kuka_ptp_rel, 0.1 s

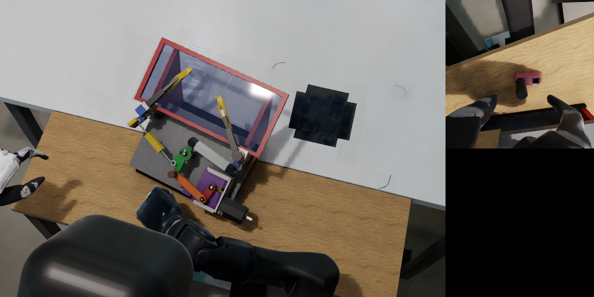R joints -56 -9 70 -21 -62 21 60, 324 103 61, 25 0 -97, 28 96 7, 56, tips 3 82 170, 1 152 182, -12 97 120, -32 101 120, -51 103 119. L joints 18 47 30 -44 12 11 -21, 310 324 214, 53 -50 -69, 82 8 57, 35, tips -13 107 156, -14 163 162, 5 116 106, 20 117 104, 41 119 105. Camera -16 -147 1315, 39 13 -91, 31 -95 0

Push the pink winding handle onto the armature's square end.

R: PTP_REL {A1 -0.11, A2 1.40, A3 1.59, A4 1.50, A5 -0.68, A6 -0.74, A7 1.18}
R: GRIP(60.9)
L: GRIP(39.7)
